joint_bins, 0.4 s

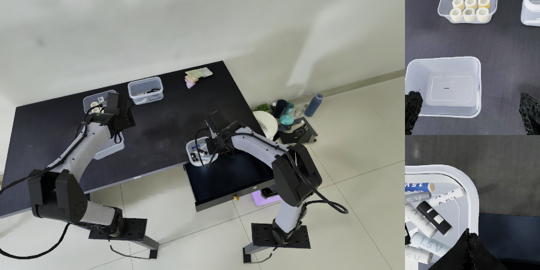R joints 38 104 75 -38 0 17, 329 -53 82, 29 23 -93, 37 -92 -11, 2. L joints -6 84 67 -39 -31 -24, 373 359 189, 53 45 -72, 50 -85 -17, 93. Camera -122 -30 900, 53 3 -85, 4 -100 -1

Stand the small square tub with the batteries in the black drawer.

109 90 86 132 123 116 0 128 128 128 128 128 128 254
